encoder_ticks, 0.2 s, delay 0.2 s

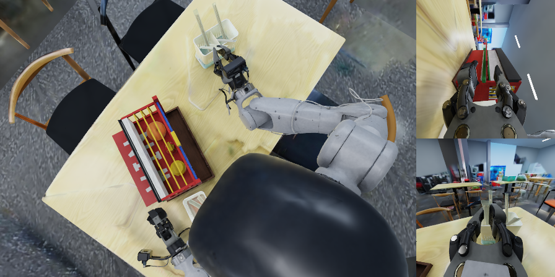R joints -95 -50 67 -97 -39 39 -42, 445 -383 204, 92 -33 19, -34 -94 -2, 10. L joints 120 -95 -90 -91 4 -39 -18, 299 155 98, 95 -30 -1, 1 0 100, 33. Camera 196 -3 1179, 10 -13 -99, -80 -60 0
963,1477,2805,950,1605,2492,1570,10,3413,965,1027,1012,2092,1607,1839,33

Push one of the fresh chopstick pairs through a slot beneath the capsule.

865,1535,2898,705,1584,2592,1691,6,3413,965,1027,1012,2092,1607,1839,33
